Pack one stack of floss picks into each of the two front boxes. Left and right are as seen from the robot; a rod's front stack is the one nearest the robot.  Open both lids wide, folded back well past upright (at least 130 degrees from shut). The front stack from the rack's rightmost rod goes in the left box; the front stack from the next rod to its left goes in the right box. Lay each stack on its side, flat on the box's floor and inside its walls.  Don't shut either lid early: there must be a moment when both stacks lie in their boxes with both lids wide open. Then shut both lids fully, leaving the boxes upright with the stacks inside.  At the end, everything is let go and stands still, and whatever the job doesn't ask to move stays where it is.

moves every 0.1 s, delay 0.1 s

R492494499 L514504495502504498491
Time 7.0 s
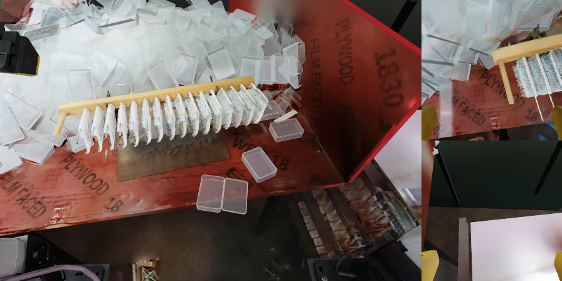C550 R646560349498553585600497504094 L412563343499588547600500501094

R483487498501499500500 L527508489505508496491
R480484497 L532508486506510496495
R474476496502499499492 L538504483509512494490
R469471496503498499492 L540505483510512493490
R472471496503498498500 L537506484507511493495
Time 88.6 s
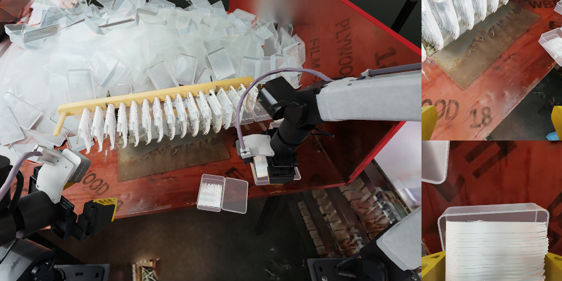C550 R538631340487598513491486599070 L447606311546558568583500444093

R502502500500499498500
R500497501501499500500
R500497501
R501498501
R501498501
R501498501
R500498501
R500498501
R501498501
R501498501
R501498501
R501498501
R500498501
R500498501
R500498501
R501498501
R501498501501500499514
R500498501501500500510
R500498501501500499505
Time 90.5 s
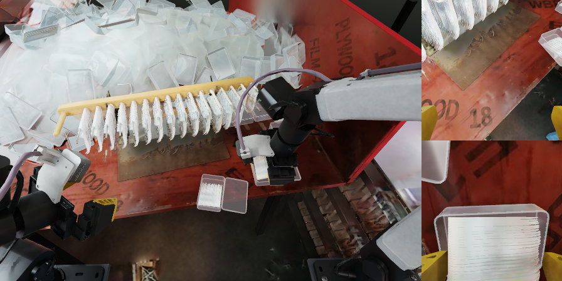C550 R538631340487598513491486599078 L447606311546558568583500444093

hold
hold
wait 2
R501482498502499500500
R500465494503499501500
R507464489508500498500
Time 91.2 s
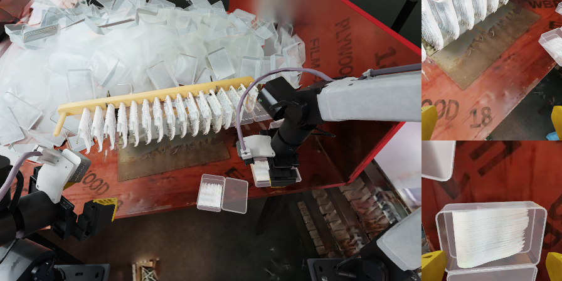C550 R539629338489599511490488599080 L447606311546558568583500444093

R510471488514502496500
R519482487516505494505
R528492485516507493505
R530495491518507495505
R528494497520505496500
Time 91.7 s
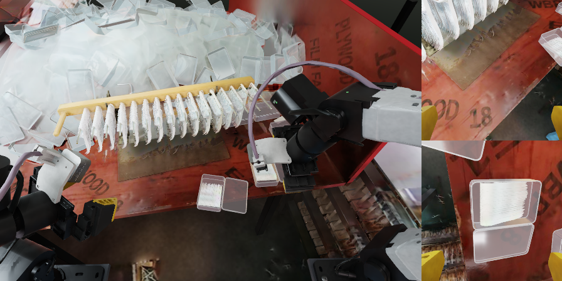C550 R544619331491595530489469595085 L447606311546558568583500444093

R526496500521504498508
R524499501521503498508
R520504501521501498500
R517506502522499497500
R514510502521498496500
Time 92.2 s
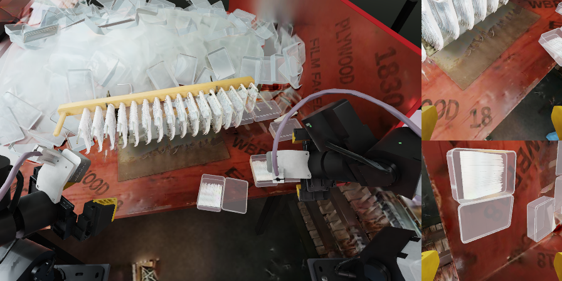C550 R552616331488580559494441580093 L447606311546558568583500444093

R512512501520497495500
R510516501514498494500
R510518502507499494500
R508516502503500495500
R507515502501501496500
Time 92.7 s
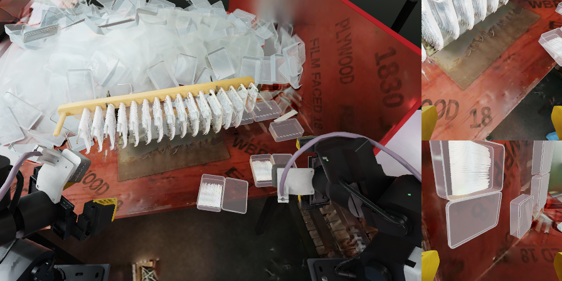C550 R553619332485564575491423564093 L447606311546558568583500444093

R506514502500502496500
R507514502499502497500
R507516501498503497500
R507516501498502497500
R506513501498502497500
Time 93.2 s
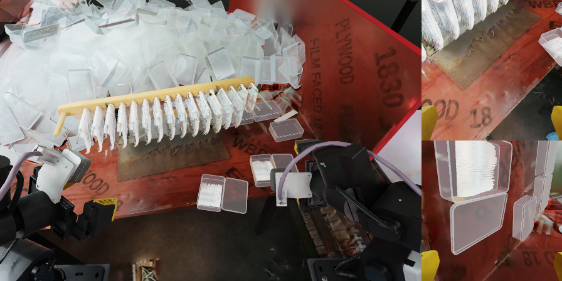C550 R554623333485563576489422562093 L447606311546558568583500444093

R506510500498502497500
R506507500498502498500
R506506500498502498500
R505506500498502498500
R505506500498502498500
R505506500498502498500
R505506500498502498500
R505506500498502498500
R505506500498502498500
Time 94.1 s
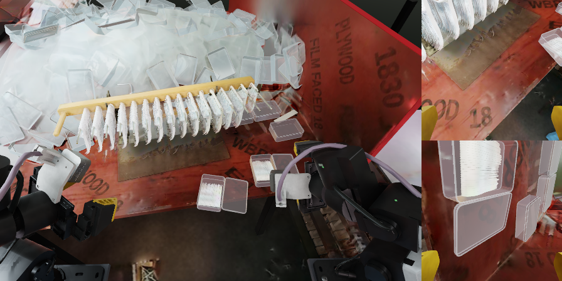C550 R554624333486564576489423563093 L447606311546558568583500444093

R504505500
R503503500
R502502500
R502501500
R502501500
R502501500
R502501500
R502501500
R502501500
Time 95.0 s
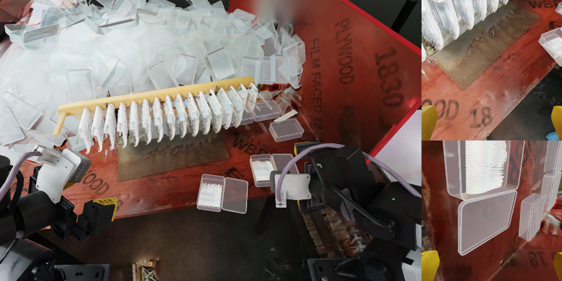C550 R555625333487565575488424564093 L447606311546558568583500444093

R502501500
hold
hold
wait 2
R503512500498500498500
R504520500496500497500
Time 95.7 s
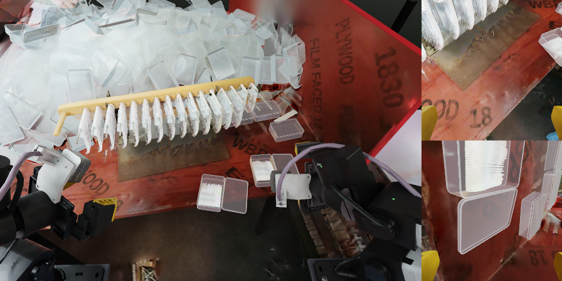C550 R555625333488565575489424564093 L447606311546558568583500444093

R504520499495500496500
R501513502496498498500
R497506506
R494502509500497501500
R493502508500496502500
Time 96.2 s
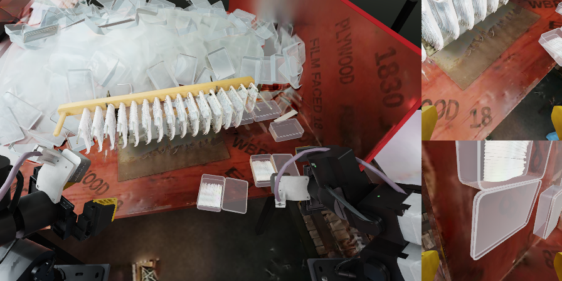C550 R558632334493568573487427567093 L447606311546558568583500444093

R493499510501497502500
R492495512503498503500
R500500500500500500500
R500500500
R497494503504500503500
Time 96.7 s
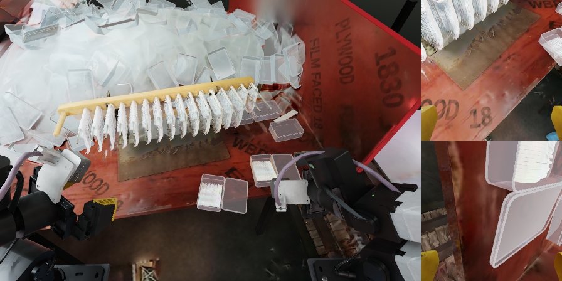C550 R559636333494572569485431571094 L447606311546558568583500444093

R496494502504500502500
R498495501
R498496501
R497496501
R497497501
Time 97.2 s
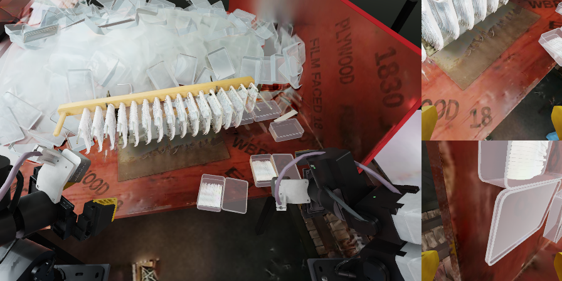C550 R559635333494570571486429569094 L447606311546558568583500444093

R496497501
R496497501
R495495503
R494493505502499503500
R492490506503499504500
R491488508504499504500
R489486510504498504500
R488485511504498505500
R488483512505498505500
R487481513505498505500
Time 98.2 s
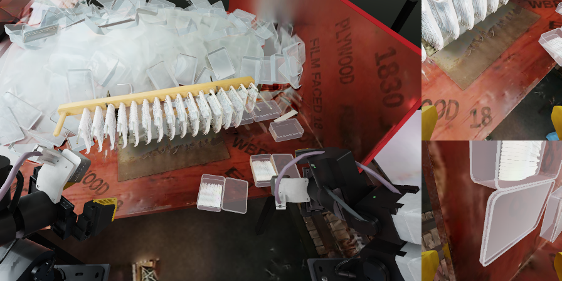C550 R559634334493569572486428568094 L447606311546558568583500444093

R486480514505498505500
R485479516505498505500
R484477517506497506500
R483473520507497507500
R483473520508498507500
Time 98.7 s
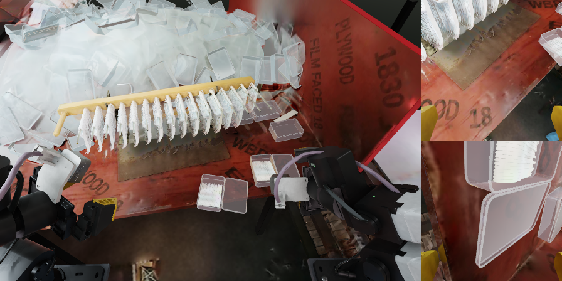C550 R558634335493569572486428568094 L447606311546558568583500444093

R484473519508498507500
R484473519508499507500
R484473519508498507500
R484473519508499507500
R483473519508498507500
R484473519508499508500
R484473519508499508500
R484473519508499507500
R484473519508499507500
R484473519508499508500
R484473519508499507500
R484473519508499507500
R484473519508499507500
R484473519508499508500
R500500500500500500500
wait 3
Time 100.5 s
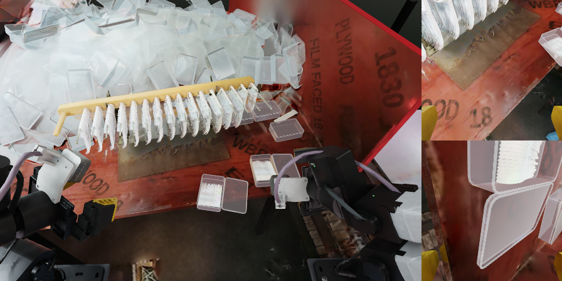C550 R558634334493569572485428568094 L447606311546558568583500444093

hold
R498497503
R497494505502500502500
R495491508502499502500
R493489510503499503500
R491487510503498503500
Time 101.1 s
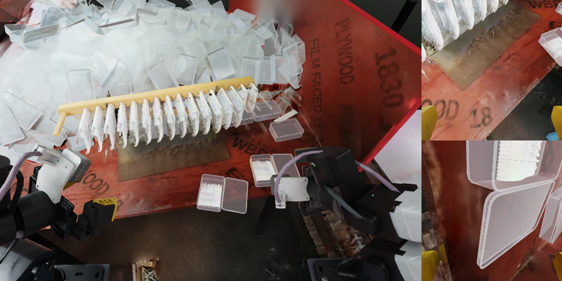C550 R559634335494570572486428568094 L447606311546558568583500444093

R489484512504498504500
R488481514505498505500
R487479516505498505500
R485477518506498506500
R484474520506498507500
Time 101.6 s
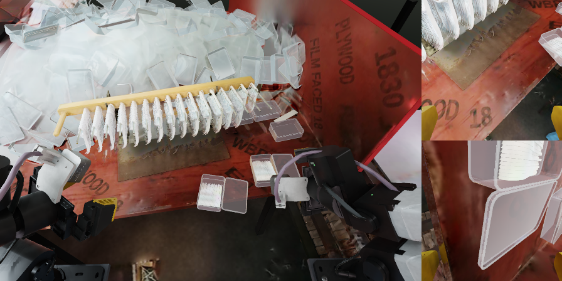C550 R559635335494570571485429569094 L447606311546558568583500444093

R485474520507498507500
R485474520507498507500
R485473520508498507500
R485473520508499507500
R486473520508499507500
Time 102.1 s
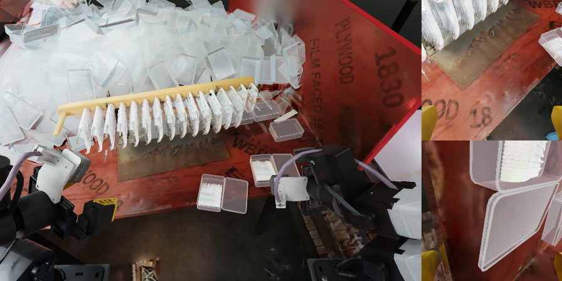C550 R559635335493571570485430569094 L447606311546558568583500444093

R486473520508499507500
R486473520508499507500
R486473520508499507500
R486473520508499507500
R486473520508499507500
R486473520508499507500
R486473520508499506500
R486473520508499506500
R485473520508499507500
R485473520508499507500
R500500500500500500500
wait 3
R500498495503500502500
R501497490505500504500
R500492489506500506500
R497488490505499505500
R493480495504499504500
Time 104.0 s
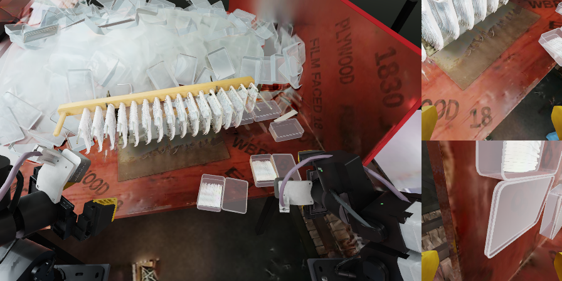C550 R560633332491567573487426566094 L447606311546558568583500444093

R490472501504500504500
R488468505503500503500
R486462510504500504500
R487469511504500504500
R489479512504500504500
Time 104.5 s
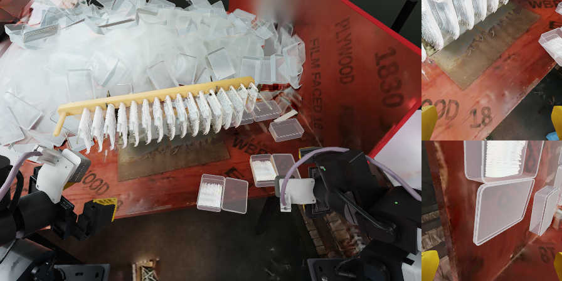C550 R558628331490567574487426566094 L447606311546558568583500444093

R489484512503500503500
R490486510502499502500
R491485508503499503500
R492484508504499503500
R492484507504499503500
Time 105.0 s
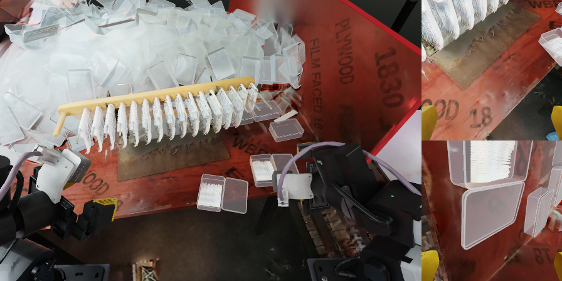C550 R557626333490567574488426566094 L447606311546558568583500444093

R492485507503499503500
R492485507503499503500
R492485507503499503500
R492485507503499503500
R492485507503499503500
R493488505503499503500
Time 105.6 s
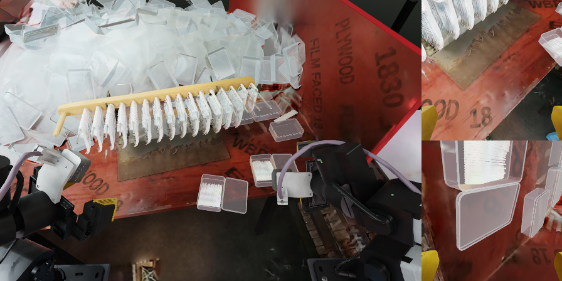C550 R556625334490566574488425565094 L447606311546558568583500444093

R494491503502499502500
R495491503
R495491503
R495491503
R495491503
R495491503
R495491503
R496493502
R498497501
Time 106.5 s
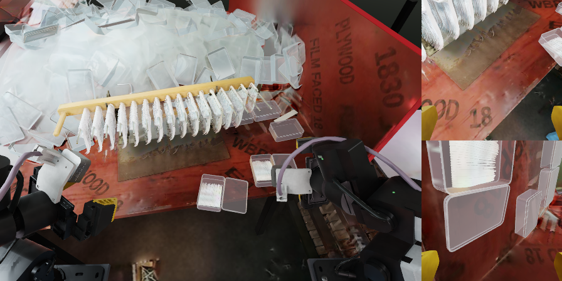C550 R556623335489565575489424564094 L447606311546558568583500444093

hold
R499504501
R499510504
R500514505
R502517500497499498500
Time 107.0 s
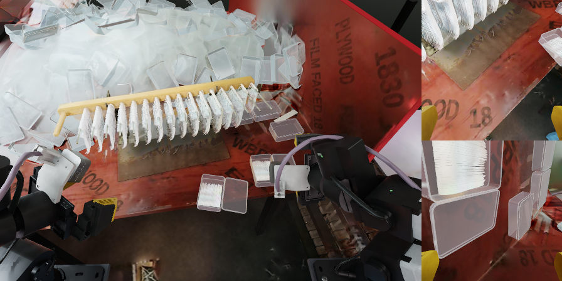C550 R554622337487562577491422561094 L447606311546558568583500444093

R505518495496499497500
R505516493496499497500
R505514493497499498500
R505515493497499498500
R505515493496499498500
R505515493496499498500
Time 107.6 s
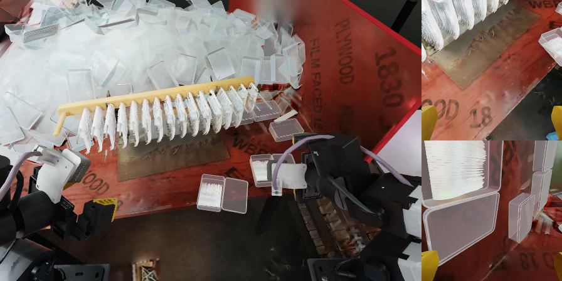C550 R554623338488563577491422562094 L447606311546558568583500444093

R505514493496499498500
R505514493496499498500
R505514493497499498500
R505514493497499498500
R506514493496499498500
R505514493496499498500
R505514493497499498500
R505514493497499498500
R505514492497499498500
R500511492497497498500
R495508491498496499500
R498510490496496498500
R502513489495497497500
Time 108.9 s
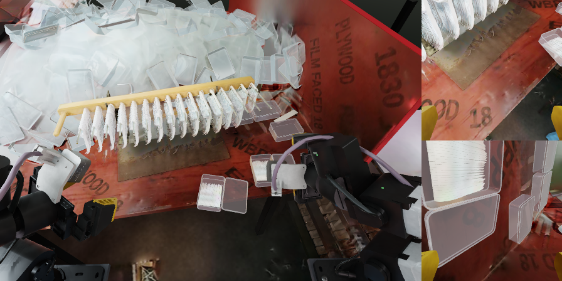C550 R553623338488563577490422562094 L447606311546558568583500444093

R505514489494498496500
R504513489495498497500
R503511491496498497500
R503510492496499498500
R504511491496499497500
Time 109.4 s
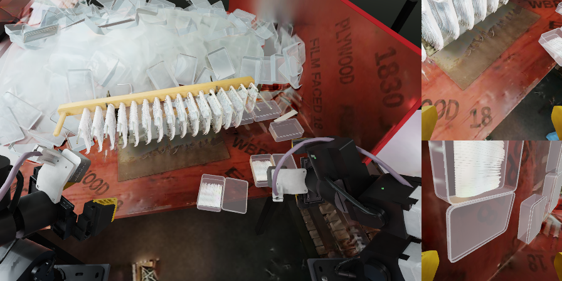C550 R554626335489567574487426566094 L447606311546558568583500444093

R503510492496499498500
R502508494497499499500
R502505497499500500500
R502502500
R502502500
R501502499
R501502499
R501502499
R501502499
R501502499
R501502499
R501502499
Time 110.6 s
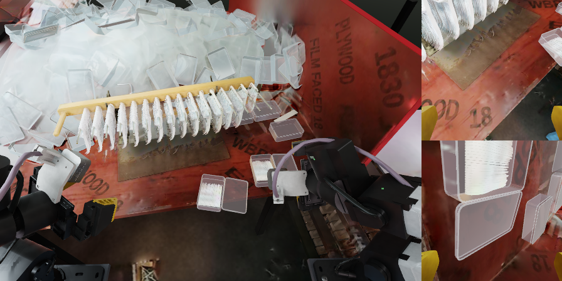C550 R555627335490568572486427567094 L447606311546558568583500444093

hold
R500502499
hold
hold
hold
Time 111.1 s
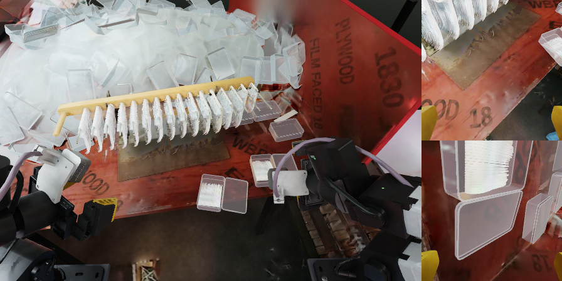C550 R555627335490569572486427567094 L447606311546558568583500444093

R502504500500501500500
R503506501499502499500
R503506503499502499500
R503506503500503500500
R502505504
R502505504
R502507503499502500500
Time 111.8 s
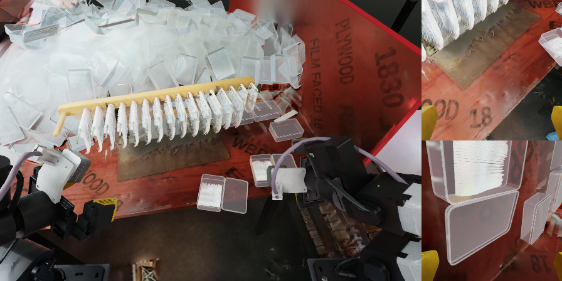C550 R555627337491568573487426566094 L447606311546558568583500444093

R502506503500502500500
R501505503
R502505503
R502506502500502500500
R502505502
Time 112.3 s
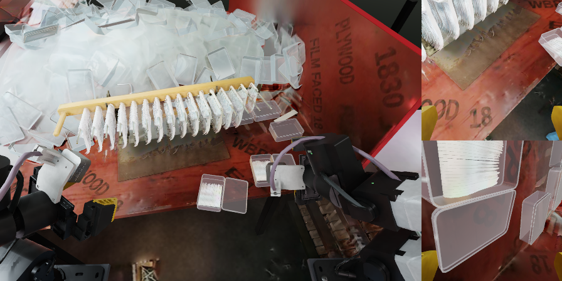C550 R555628339492567574489426566094 L447606311546558568583500444093

R502505500
R502506498
R500503499
R498499500500499500500
R498499500
R498499500
R499499500
R499499501
R499499500
R499499500
R499499501
R499499500
hold
R499499501
R499499500
